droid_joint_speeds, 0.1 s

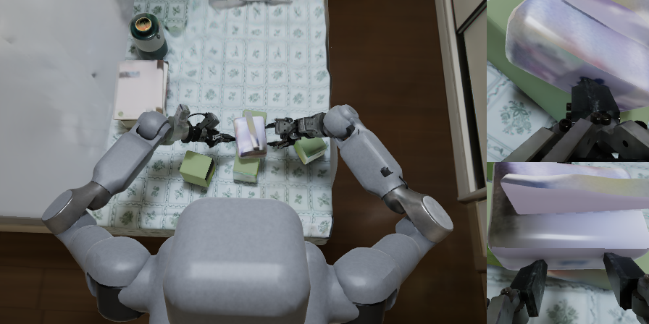R joints -25 49 -22 79 4 2 -56, 492 -57 130, 9 69 -71, 96 14 26, 52. L joints 30 -50 21 -77 -43 26 46, 475 50 127, 13 -82 -56, -81 -41 42, 0. Camera 19 -7 1353, 29 2 -96, 5 -100 0

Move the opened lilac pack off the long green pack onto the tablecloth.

[0.02, -0.03, 0.02, 0.04, 0.02, -0.04, -0.03, 0.41, -0.01, 0.03, -0.02, -0.06, -0.03, 0.04, -0.01, 1.00]
